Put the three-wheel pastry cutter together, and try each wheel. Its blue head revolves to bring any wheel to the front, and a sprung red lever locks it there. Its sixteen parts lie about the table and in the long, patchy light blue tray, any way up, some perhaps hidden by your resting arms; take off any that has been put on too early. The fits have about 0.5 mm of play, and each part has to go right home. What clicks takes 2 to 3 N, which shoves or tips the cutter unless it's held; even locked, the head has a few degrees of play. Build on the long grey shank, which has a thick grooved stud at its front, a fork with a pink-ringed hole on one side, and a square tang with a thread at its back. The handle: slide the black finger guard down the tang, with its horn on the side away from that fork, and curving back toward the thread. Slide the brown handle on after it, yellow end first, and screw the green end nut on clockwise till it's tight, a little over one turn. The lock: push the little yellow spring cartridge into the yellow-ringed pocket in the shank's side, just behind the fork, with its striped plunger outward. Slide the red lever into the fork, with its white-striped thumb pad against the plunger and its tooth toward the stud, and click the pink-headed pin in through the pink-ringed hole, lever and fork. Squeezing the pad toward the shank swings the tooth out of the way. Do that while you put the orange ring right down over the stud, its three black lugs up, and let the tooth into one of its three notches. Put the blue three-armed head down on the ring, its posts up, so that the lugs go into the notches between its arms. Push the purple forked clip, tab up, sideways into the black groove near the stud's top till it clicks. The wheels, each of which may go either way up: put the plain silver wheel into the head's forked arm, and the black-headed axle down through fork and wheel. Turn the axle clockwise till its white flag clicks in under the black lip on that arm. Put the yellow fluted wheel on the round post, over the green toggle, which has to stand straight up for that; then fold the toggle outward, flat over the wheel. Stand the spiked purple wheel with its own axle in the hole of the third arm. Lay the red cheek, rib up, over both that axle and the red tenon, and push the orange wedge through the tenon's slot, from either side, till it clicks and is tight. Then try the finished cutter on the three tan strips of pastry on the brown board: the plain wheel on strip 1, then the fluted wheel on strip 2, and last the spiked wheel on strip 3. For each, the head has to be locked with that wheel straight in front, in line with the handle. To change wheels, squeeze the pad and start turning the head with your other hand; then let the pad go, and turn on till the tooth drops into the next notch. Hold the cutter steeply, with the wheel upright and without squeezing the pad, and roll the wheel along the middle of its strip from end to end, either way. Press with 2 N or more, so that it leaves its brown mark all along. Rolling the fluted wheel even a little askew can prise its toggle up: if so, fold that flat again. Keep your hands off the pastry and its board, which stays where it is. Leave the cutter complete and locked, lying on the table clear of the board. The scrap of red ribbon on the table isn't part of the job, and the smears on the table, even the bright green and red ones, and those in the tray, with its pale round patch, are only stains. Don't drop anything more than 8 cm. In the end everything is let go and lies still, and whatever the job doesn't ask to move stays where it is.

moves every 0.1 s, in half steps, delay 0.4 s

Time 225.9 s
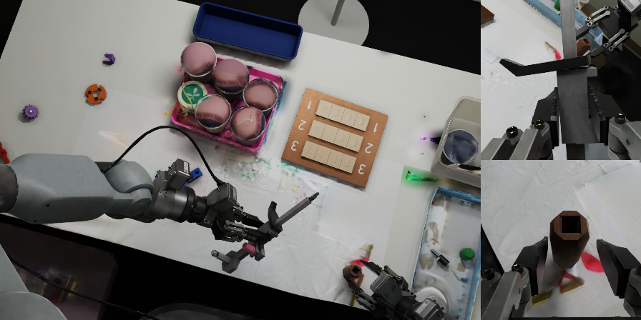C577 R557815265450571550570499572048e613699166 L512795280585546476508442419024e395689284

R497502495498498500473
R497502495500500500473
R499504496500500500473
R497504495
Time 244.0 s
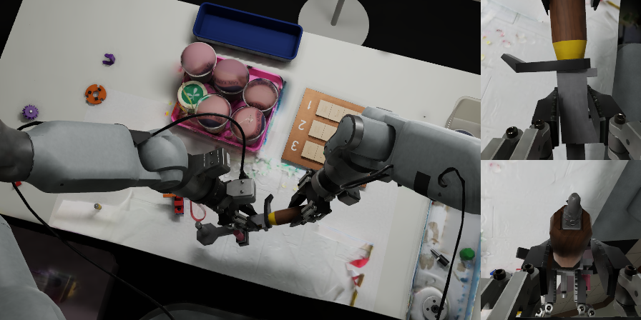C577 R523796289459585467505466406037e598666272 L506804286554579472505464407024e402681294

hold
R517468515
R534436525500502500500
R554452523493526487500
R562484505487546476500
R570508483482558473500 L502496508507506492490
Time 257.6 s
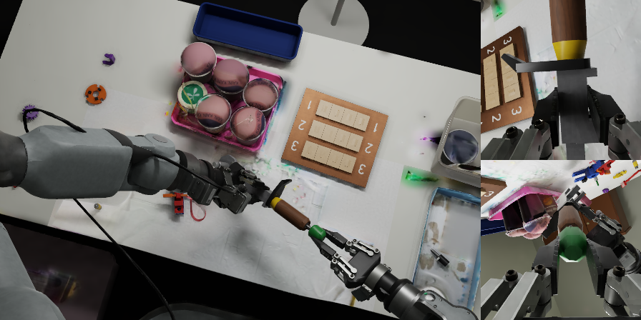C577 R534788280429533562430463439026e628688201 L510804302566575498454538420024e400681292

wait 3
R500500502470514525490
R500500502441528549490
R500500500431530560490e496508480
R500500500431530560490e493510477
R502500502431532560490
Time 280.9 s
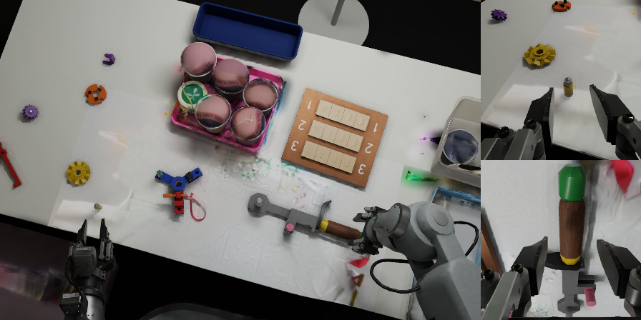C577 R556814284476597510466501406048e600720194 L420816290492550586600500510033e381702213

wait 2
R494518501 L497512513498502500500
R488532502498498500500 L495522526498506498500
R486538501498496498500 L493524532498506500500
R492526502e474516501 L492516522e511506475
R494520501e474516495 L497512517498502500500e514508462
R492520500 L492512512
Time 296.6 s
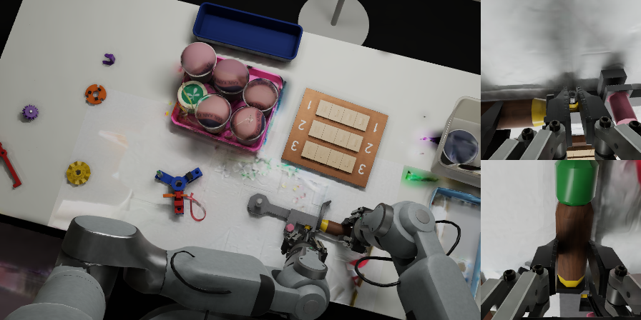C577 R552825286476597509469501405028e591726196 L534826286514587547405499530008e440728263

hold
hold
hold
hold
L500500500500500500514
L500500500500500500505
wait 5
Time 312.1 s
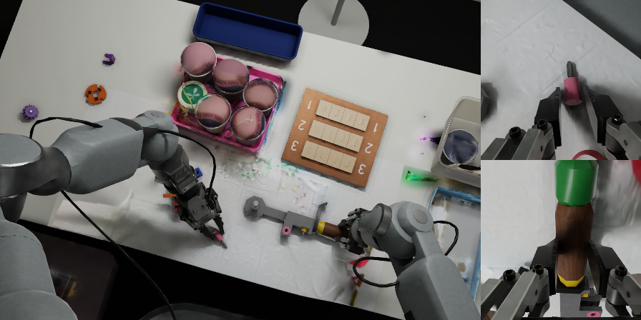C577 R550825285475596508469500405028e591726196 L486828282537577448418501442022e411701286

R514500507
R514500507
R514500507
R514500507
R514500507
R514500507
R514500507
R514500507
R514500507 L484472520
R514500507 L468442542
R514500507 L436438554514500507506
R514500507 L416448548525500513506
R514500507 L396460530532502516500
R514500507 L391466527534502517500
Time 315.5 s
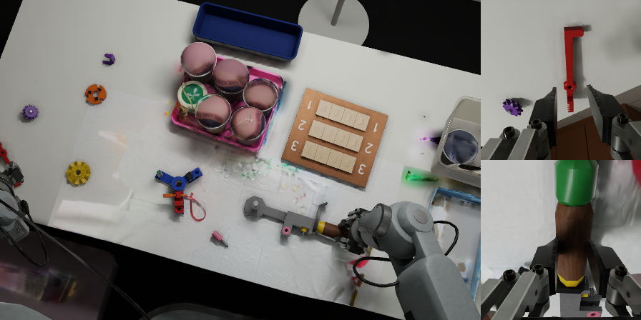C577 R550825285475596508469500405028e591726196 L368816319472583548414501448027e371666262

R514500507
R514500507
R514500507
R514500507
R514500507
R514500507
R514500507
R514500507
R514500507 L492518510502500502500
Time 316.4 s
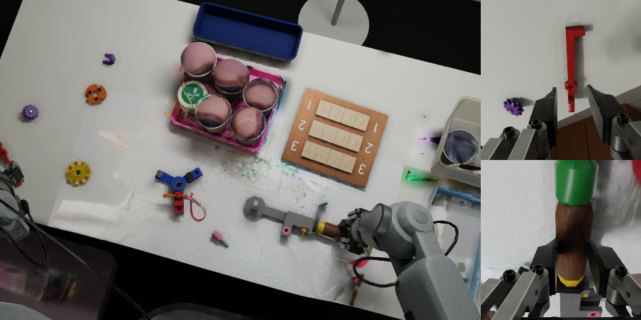C577 R550825285475596508469500405028e591726196 L368816319472583549414502448027e371667263

R514500507 L485532517505500503500
R514500507 L488528513505500503500
R514500507 L486522509
R514500507 L488522511504500501500
R514500507 L488520513
R514500507 L491516506
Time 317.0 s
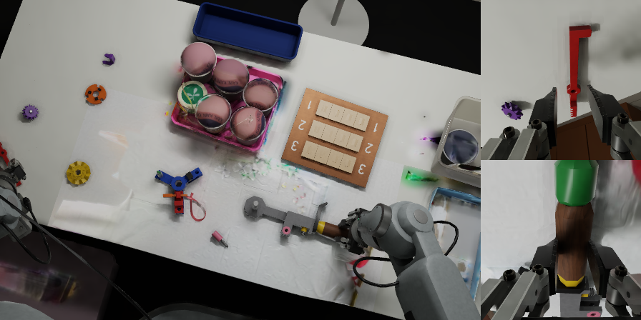C577 R550825285475596508469500405028e591726196 L367821322471581550415502448027e373671264

R514500507 L491512506
R514500507 L495512505
R514500507 L495512507
R514500507 L495512507
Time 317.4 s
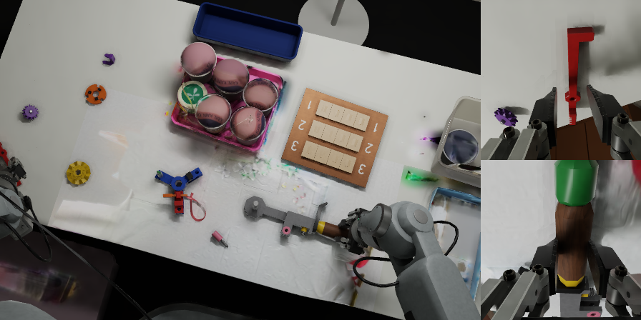C577 R550825285475596508469500405028e591726196 L365824324471580552415503448027e375675266

R514500507 L497510505
R514500507 L497508503
R514500507 L498504500500500500473e498508490
R514500507 L498500500500500502472e496504491
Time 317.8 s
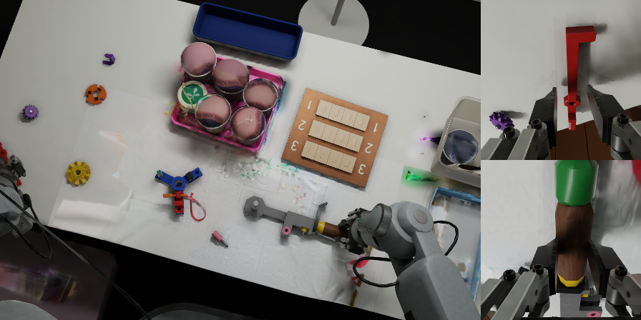C577 R550825285475596508469500405028e591726196 L364827325471580552415503448027e376677266

R514500507 L499500496500500500482
R514500507 L499500496500500500493
R514500507 L500500498500500500493
R514500507 L500500498500500500493
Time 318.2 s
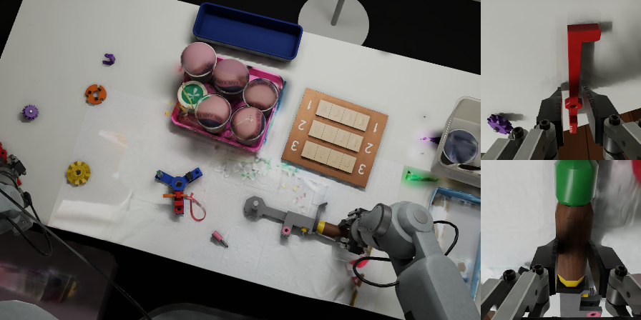C577 R550825285475596508469500405028e591726196 L364827326470580552415502448008e376678266

R514500507
R514500507
R514500507
R514500507
R514500507
R514500507
R514500507
R514500507
R514500507 L505462497500506498493
R514500507 L509424496498510498493
R514500507 L529404492495532495493
R514500507 L563410489494556489493
R514500507 L579424475492560490493
R514500507 L584436472492558491493
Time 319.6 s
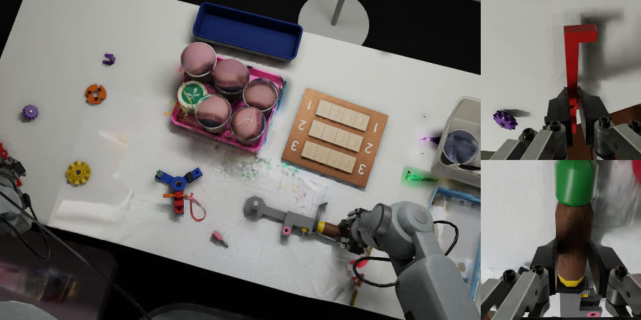C577 R550825285475596508469500405028e591726196 L364820325472581552413502451008e373672263

R514500507 L614454470496556491493
R514500507 L624464466499554494493
R514500507 L638478458499552494493
R514500507 L635482461499548496493
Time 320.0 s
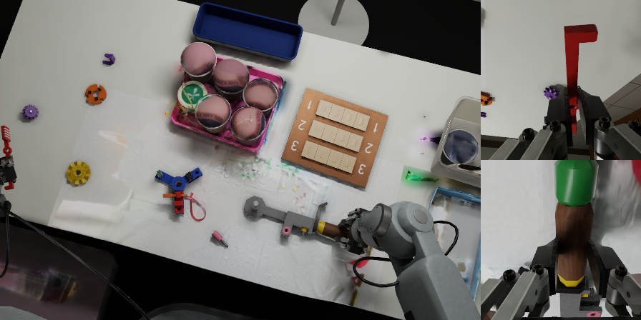C577 R550825285475596508469500405028e591726196 L381804320503585553400506496008e366656254

R514500507 L633488460500546498493
R514500507 L633492462502546500493
R514500507 L637496461504546499493
R514500507 L636498459504546499493
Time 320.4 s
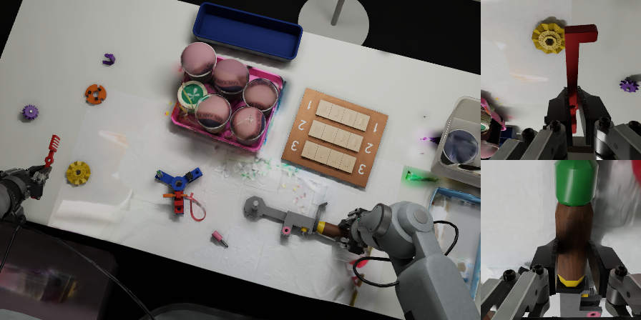C577 R550825285475596508469500405028e591726196 L404800313522585548405509528008e365652251

R514500507 L634498457502544500493
R514500507 L635498461502544502493
R514500507 L637496463504544501493
R514500507 L637496461504544501493
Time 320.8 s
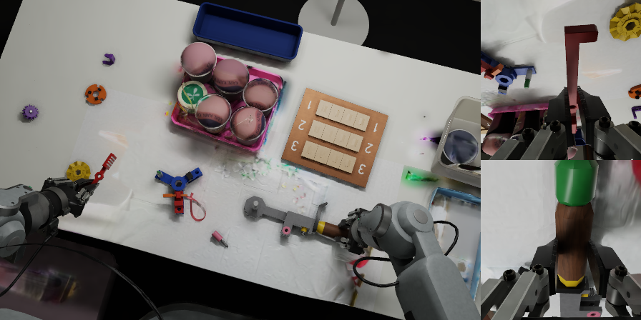C577 R550825285475596508469500405028e591726196 L430799305536584540419507558008e366655255

R514500507 L634500459505544503493e541540569
R514500507 L635502461505544503493e552542579
R514500507 L633504462505546503493
R514500507 L631508462505546503493
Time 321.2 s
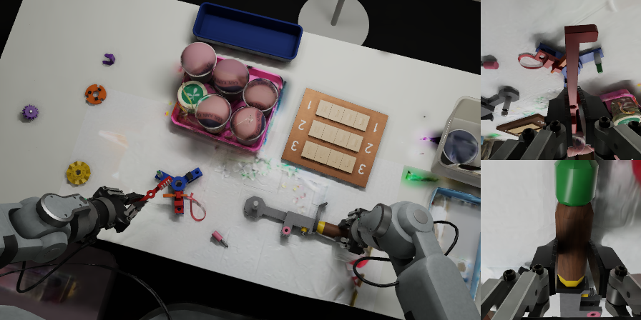C577 R550825285475596508469500405028e591726196 L456799297545584529441504581008e371663263

R514500507 L635516461505550503493
R514500507 L635526461503552503493
R514500507 L614542470503554503493
R514500507 L595554478503556505493e628530585
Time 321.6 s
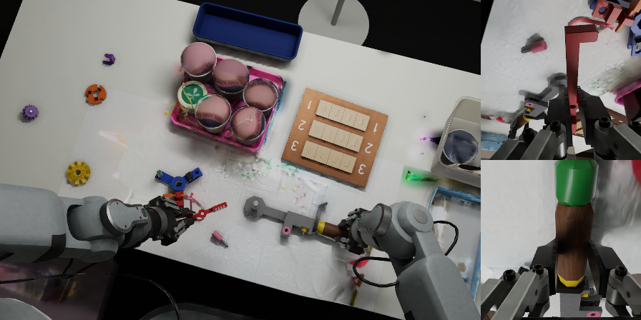C577 R550825285475596508469500405028e591726196 L486801287550585513474500597008e385674280

R514500507 L569574489502556508493e635524576
R514500507 L561582497501558506493
R514500507 L530586516503534505493
R514500507 L512580528503514503493
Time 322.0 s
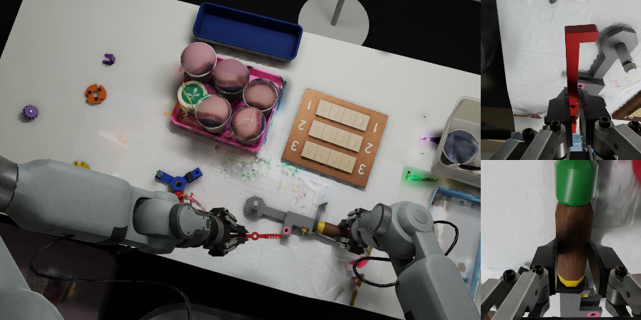C577 R550825285475596508469500405028e591726196 L507808278551586496508500600008e403682293

R514500507 L495552517
R514500507 L496520511
R514500507 L501502506
R514500507
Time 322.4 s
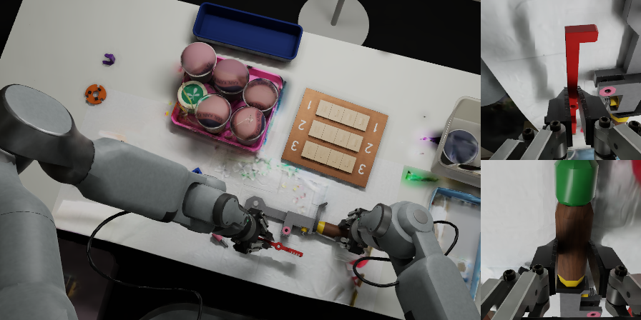C577 R550825285475596508469500405028e591726196 L516823278546587483534501594008e422687301

R514500507
R514500507
R514500507
R514500507
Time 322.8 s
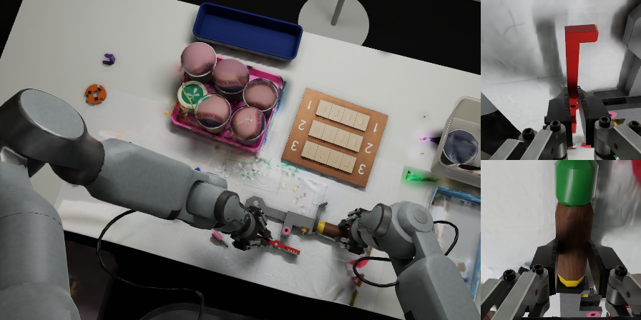C577 R550825285475596508469500405028e591726196 L516825279545587483535500594008e424689301

R514500507
R514500507 L507500503
R514500507 L511500504500500498493
R514500507 L515500505
R514500507 L509500504
R514500507 L509500504498498498493
R514500507 L508500509
R514500507 L506502507
R514500507 L502500502
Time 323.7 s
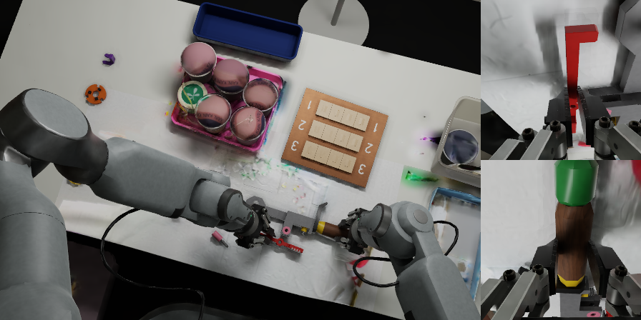C577 R550825285475596508469500405028e591726196 L518825280546587483535500594008e426690301

R514500507
R514500507
R514500507
R514500507
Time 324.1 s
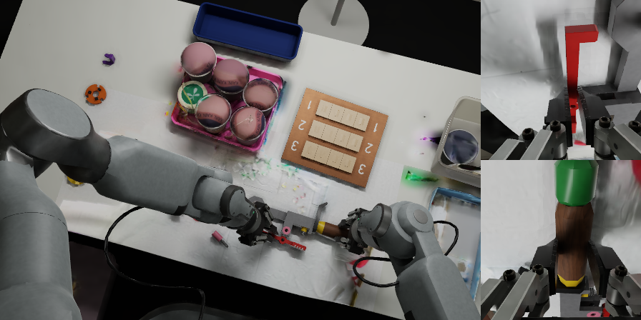C577 R550825285475596508469500405028e591726196 L519825281547587482534501594008e426690301

R514500507
R514500507
R514500507
R514500507 L500500502
R514500507 L503500503
R514500507 L504500507
R514500507 L504500511
R514500507 L505500513
R514500507 L505500513
R514500507 L505500515
R514500507 L506500517
R514500507 L500500500500500500493
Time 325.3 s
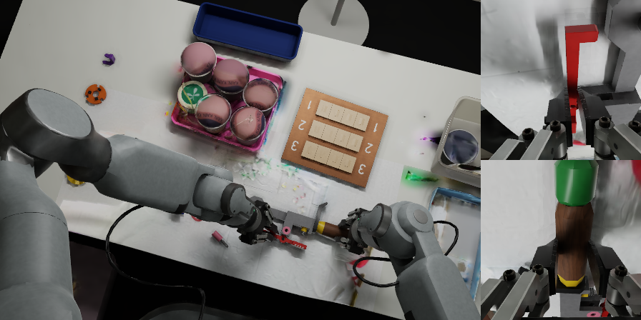C577 R550825285475596508469500405028e591726196 L519825282547587482534501594008e427690301

R514500507 L500500500
R514500507
R511500506
R511500506
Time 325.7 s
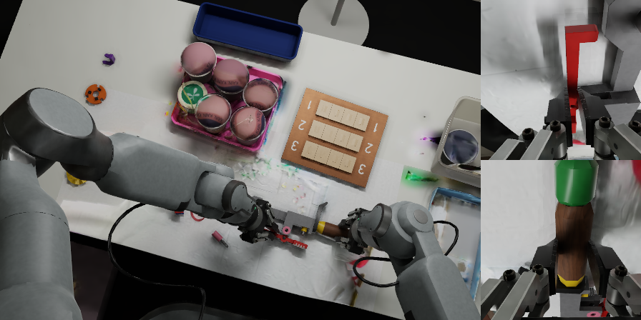C577 R551825285475596508469500405028e591726196 L520825283547586481534502594008e427690301

R511500506
R511500506 L498502502
R509500506
R509500506 L499502506
R509500506 L502502508
R509500506 L502502512
R509500506 L503502514
R509500506 L504502518
R509500506 L502502518
R509500504 L502502520
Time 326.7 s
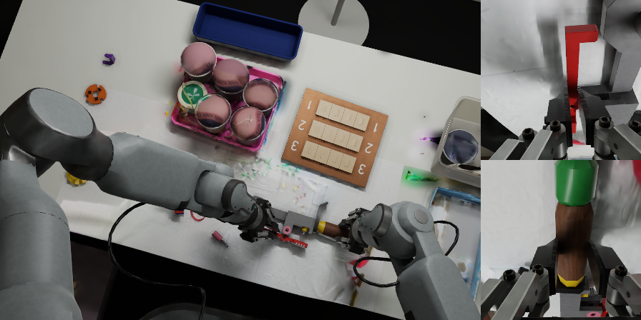C577 R551825285475596508469500405028e591726196 L520825283547586481534502594008e427690301

R507500503 L503500522
R507500503 L502500518
R504500501 L499500516
R504500501 L499500516
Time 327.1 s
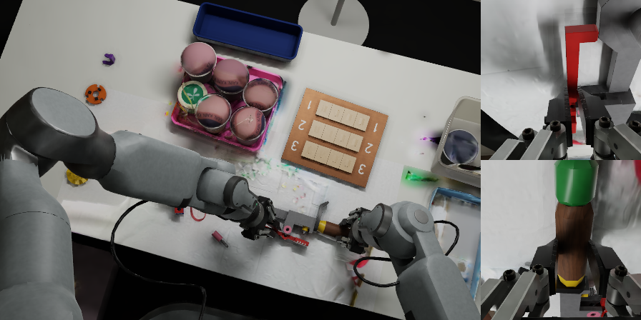C577 R551825285475597509469501405028e591726196 L521825284547586480535503594008e428690302

R504500501 L499500516
R504500501 L499500515
L499500515
L501500514
L501500514
L500500510
L500502508
L499502504
L500502502500500500493
hold
L499500504
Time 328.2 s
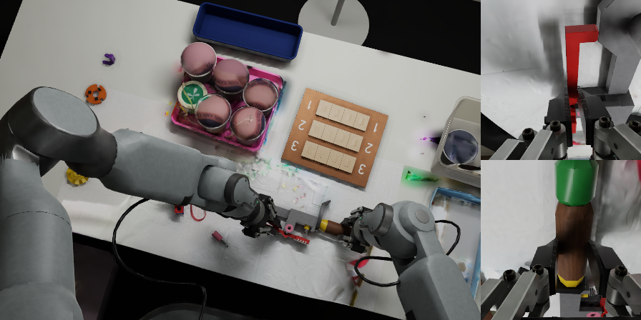C577 R552825286476597509469501405028e591726196 L521825285547586480535503594008e428690302

L501500506
L502500510
L502500512
L503500516
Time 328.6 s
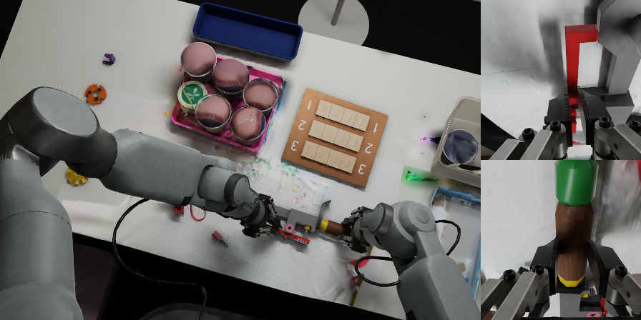C577 R552825286476597509469501405028e591726196 L521825285547586480535503594008e429690302

L504498518
L504496520
L504496518
L504498518
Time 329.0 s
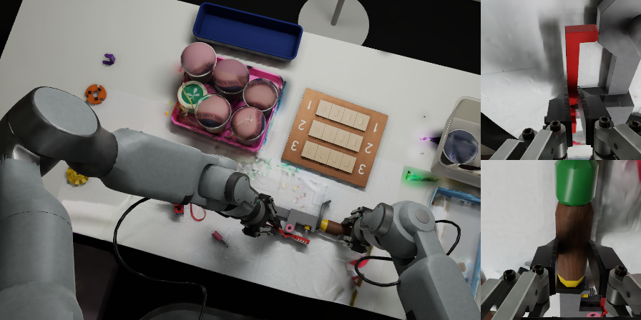C577 R552825286476597509469501405028e591726196 L521825285546586479535504594008e429690302

L504500518
L504500518
L500500500500500500493
hold
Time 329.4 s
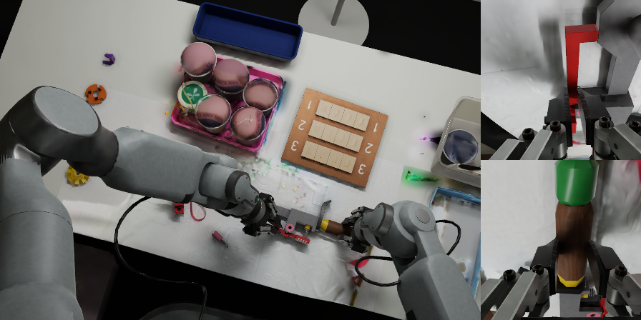C577 R552825286476597509469501405028e591726196 L521825285546586479535504593008e429690302

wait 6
L502500500506500499493
L503502497512500499493
L503502497508500500493
L503500497
hold
hold
L502500500
L502502502
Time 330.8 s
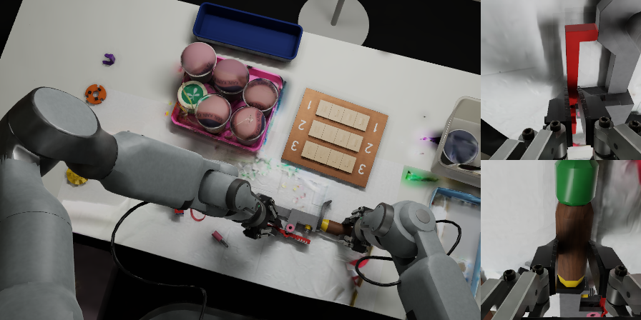C577 R553825286476597509469501405028e591726196 L521825285546587483535499594008e429690302

L505502503
L505502505
L500500500
hold
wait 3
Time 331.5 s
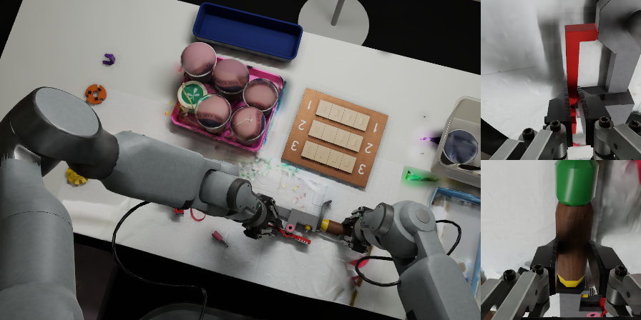C577 R553825286476597509469501405028e591726196 L522826285546587483535499594008e429690302

hold
L500504500
L500506500
L500510500
L498508500
L496506501
L497502505
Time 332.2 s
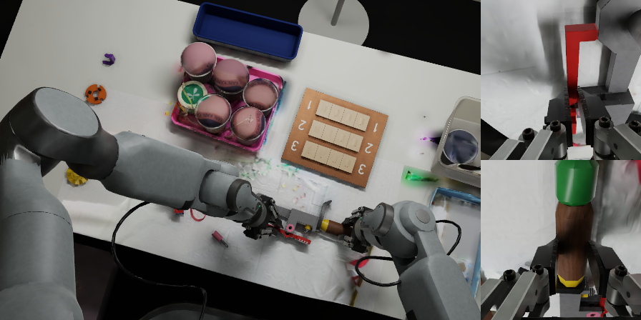C577 R553825286476597509469501405028e591726196 L522826285547587483535499594008e429690302

L497500507
L498500511
L499504513
L501508516
L502508518
L503502522
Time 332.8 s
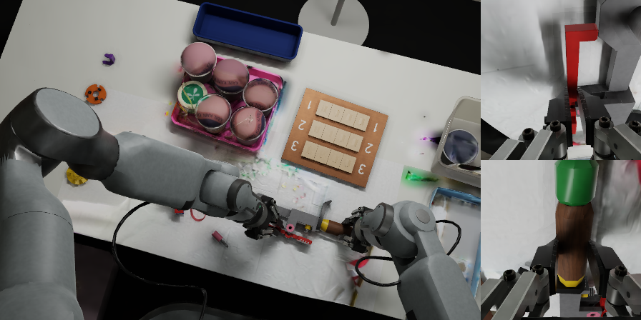C577 R552825286476597509469501405028e591726196 L522826285547587483535500593008e429690302

L503496526
L503496524
L501500506
L502504502
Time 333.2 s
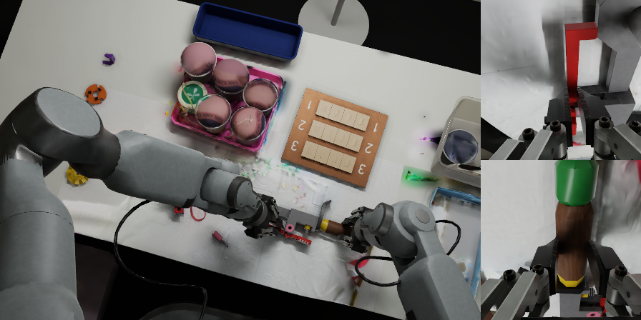C577 R552825286476597509469501405028e591726196 L522826285547587482536501593008e430690302

L502508502
L500500500
L500500500
hold
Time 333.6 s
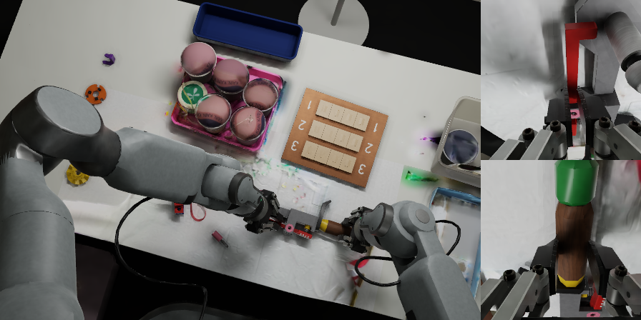C577 R552825286476597509469501405028e591726196 L522826288546587483535499594008e430690302

hold
hold
hold
hold
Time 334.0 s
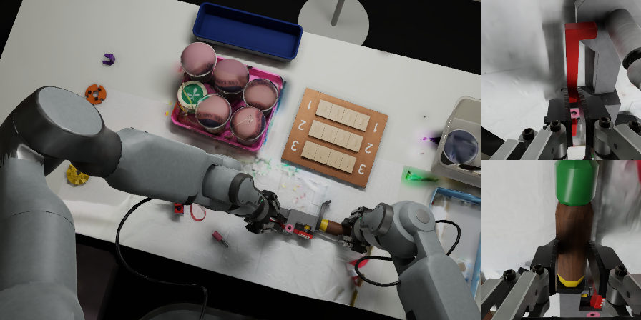C577 R552825286476597509469501405028e591726196 L523826288547587483535499594008e430690302

hold
L500500498
L499498494
L499498496
L499500496
hold
L499500496
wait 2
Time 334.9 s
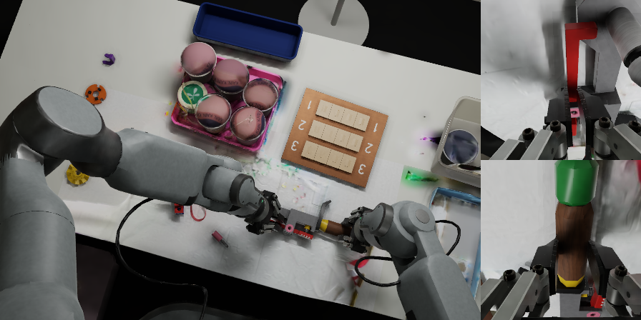C577 R552825286476597509469501405028e591726196 L523826287547587484535499594008e430690302

hold
hold
hold
L500500498500500498514
L500500498500500498513
L500500498500500500511
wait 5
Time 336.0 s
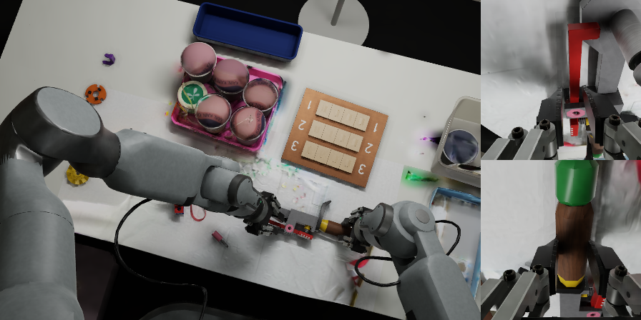C577 R552825286476597509469501405028e591726196 L522826287547587483535499594019e428689302

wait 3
L483466508
L466432513
L462414514485478507515
L470412502472460512515
L481416498466448513510
L480426500463442516500e451466492
L473446500461442517500e460474492
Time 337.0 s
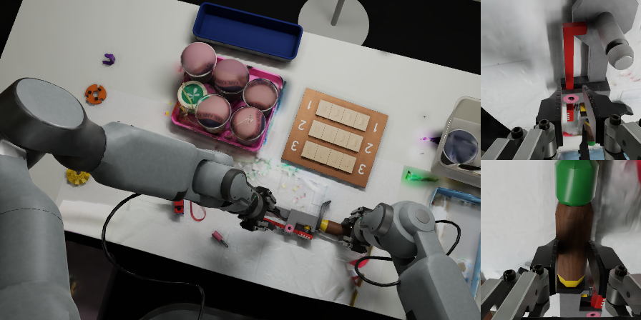C577 R552825286476597509469501405028e591726196 L517813289545587482525507597027e421682303

L464460506463442518500
L454478504464440522500
L457486499464440522500e474484491
L457494499464440522500e485478499
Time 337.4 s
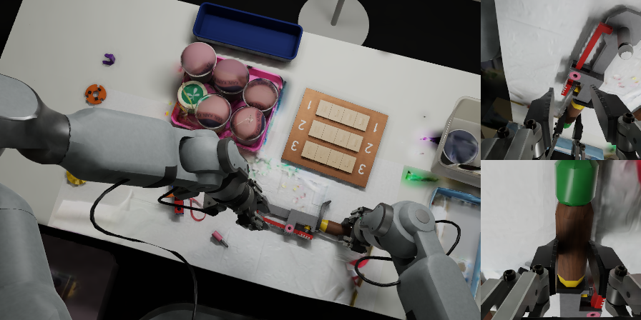C577 R552825286476597509469501405028e591726196 L513801289543587477488531594033e412677301

L450500504467442525500
L444506508465442528500
L450504504465442526500e492480502
L450508506467442527500e500474508
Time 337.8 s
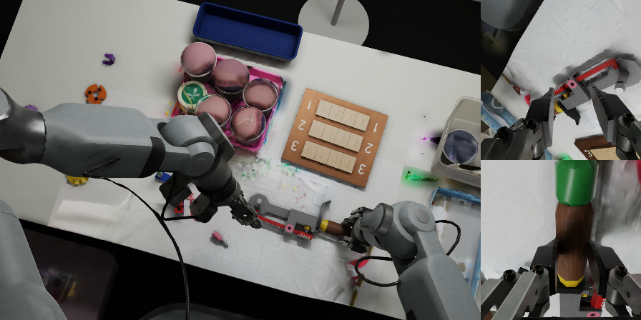C577 R552825286476597509469501405028e591726196 L505797288541586471445549568033e406674299

L444514508468442531500
L450522504468442531500
L448530505468442533500
L454550504466444534500e520514508
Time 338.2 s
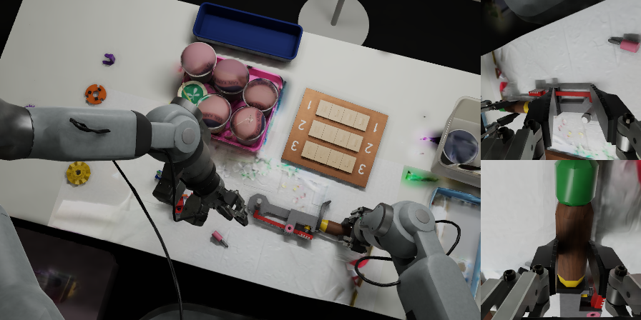C577 R552825286476597509469501405028e591726196 L494798288538585464413546518033e404672299

L460566502466444534500e533528509
L464588504469444537500
L468602503469444539500
L478568503482468522500
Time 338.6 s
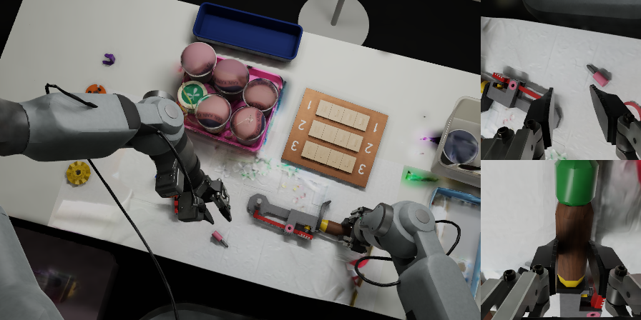C577 R552825286476597509469501405028e591726196 L487803288535584459407527476033e406673299

L485528505495490507500
L495504507
hold
L496502501
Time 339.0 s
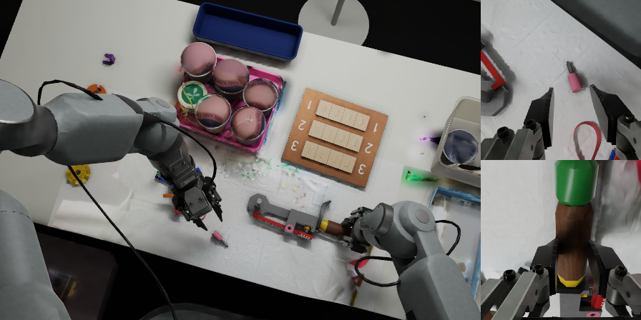C577 R552825286476597509469501405028e591726196 L482818287531583453418499443033e412680300

L496502501
L496502501
L496502501
L496502501
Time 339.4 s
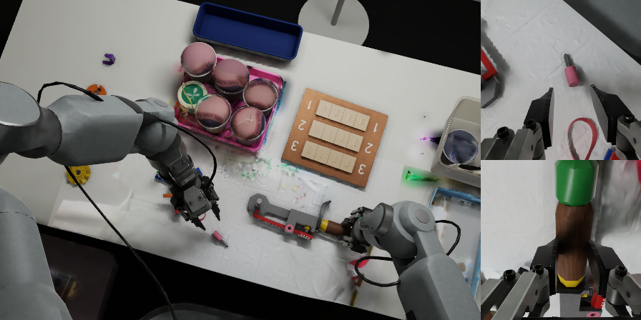C577 R552825286476597509469501405028e591726196 L482818288532583454418499442033e414682300

L496502501
hold
hold
L498500502489484517492
L497498507476468534492
L502496512471466539494
L503496516471466539500
L501500512484480522500
L502504510497494507500
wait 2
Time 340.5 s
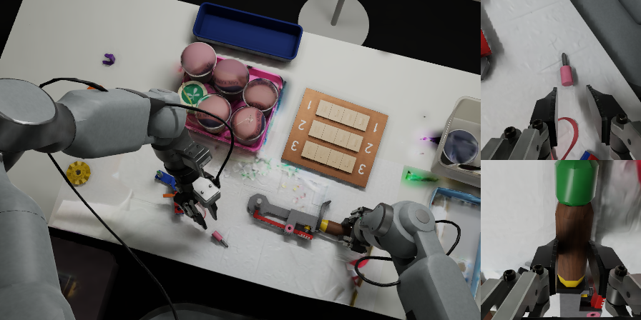C577 R552825286476597509469501405028e591726196 L481817288523579444439467428026e418684301

hold
hold
hold
hold
